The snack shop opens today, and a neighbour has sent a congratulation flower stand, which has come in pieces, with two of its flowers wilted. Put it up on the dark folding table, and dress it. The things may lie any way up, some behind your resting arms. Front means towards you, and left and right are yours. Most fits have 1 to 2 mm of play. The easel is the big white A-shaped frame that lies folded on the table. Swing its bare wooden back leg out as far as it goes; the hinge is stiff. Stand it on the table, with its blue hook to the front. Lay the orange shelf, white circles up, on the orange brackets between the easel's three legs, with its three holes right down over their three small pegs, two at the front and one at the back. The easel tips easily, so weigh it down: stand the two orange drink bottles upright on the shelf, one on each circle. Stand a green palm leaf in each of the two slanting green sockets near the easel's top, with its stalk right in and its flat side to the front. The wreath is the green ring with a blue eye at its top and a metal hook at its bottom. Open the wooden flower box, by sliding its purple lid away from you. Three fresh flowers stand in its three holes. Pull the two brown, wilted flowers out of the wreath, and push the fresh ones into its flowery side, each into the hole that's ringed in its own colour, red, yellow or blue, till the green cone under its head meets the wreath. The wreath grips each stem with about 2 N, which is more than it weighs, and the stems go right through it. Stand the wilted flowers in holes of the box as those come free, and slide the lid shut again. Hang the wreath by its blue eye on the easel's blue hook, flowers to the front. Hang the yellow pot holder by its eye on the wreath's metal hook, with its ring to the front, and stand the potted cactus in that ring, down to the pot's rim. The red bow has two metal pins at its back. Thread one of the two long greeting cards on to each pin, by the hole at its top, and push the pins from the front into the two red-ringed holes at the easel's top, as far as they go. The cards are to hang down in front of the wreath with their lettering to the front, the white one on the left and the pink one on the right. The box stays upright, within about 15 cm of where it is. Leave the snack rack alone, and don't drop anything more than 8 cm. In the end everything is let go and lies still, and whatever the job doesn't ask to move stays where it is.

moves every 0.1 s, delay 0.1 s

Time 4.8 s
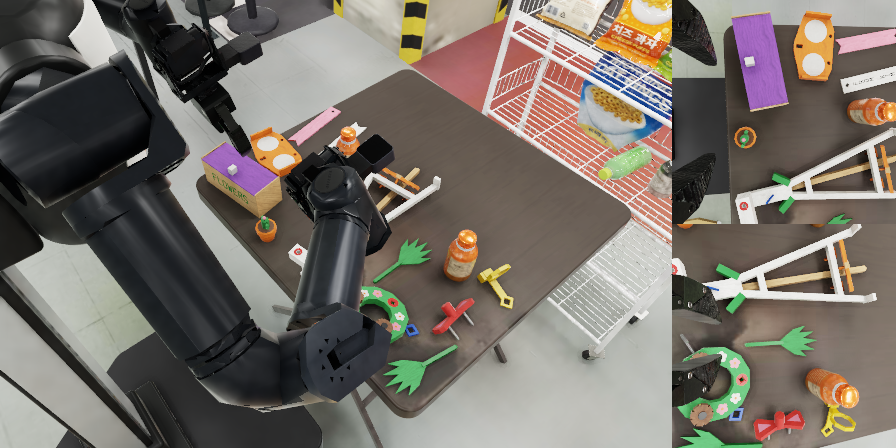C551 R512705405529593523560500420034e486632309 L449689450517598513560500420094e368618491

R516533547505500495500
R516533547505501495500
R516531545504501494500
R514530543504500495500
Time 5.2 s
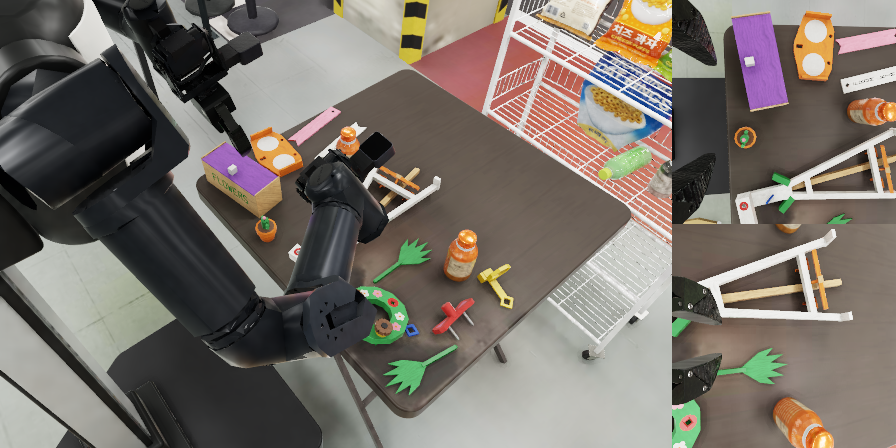C551 R519718425537588530561501420033e484640325 L449689450517598513560500420094e368618491

R512526535503500496500
R511521528502501496500
R508515521502501497500
R505511516502500498500
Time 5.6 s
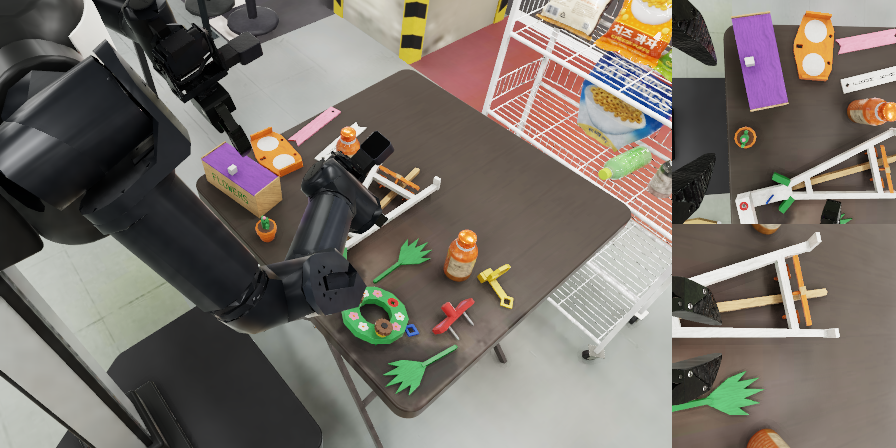C551 R524728439543584534561501421033e482643338 L449689450517598513560500420094e368618491

R503506507
R500502503
hold
hold
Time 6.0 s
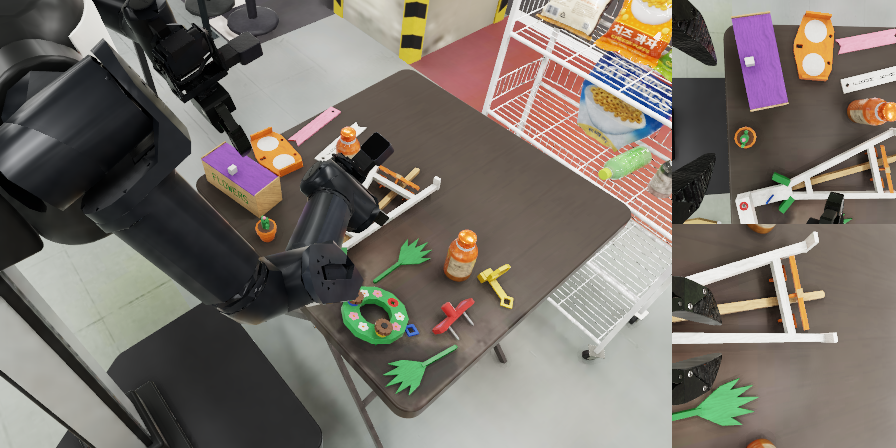C551 R525730441544583535561501421033e481643341 L449689450517598513560500420094e368618491

R499499502
R500499502
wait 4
R503506503
R506512506
R507516505
R508516504
R507513503
